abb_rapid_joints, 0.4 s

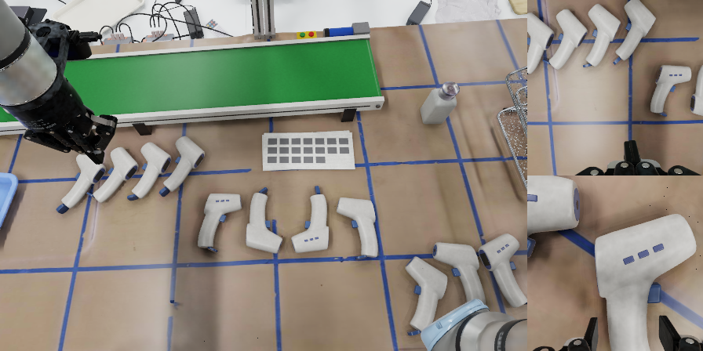R joints 26 -87 139 -143 -89 -100, 276 -641 35, 0 0 -100, 58 -82 0, 57. L joints -87 -82 -95 -95 91 4, 430 266 355, -6 0 -100, -1 -100 0, 1. Camera 178 -13 815, 40 4 -91, -3 -100 -5
T_ROB_R: MoveAbsJ [25.6,-87.2,139.4,-143.0,-88.8,-100.0], vmax, fine, tool0;
T_ROB_R: g_MoveTo 56.6;
T_ROB_L: MoveAbsJ [-86.7,-82.4,-95.4,-95.3,90.5,3.5], vmax, fine, tool0;
T_ROB_L: g_MoveTo 0.6;

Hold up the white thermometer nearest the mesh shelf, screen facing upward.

T_ROB_R: MoveAbsJ [25.6,-84.9,140.0,-145.9,-88.8,-100.0], vmax, fine, tool0;
T_ROB_R: g_MoveTo 56.2;
T_ROB_L: g_MoveTo 0.0;
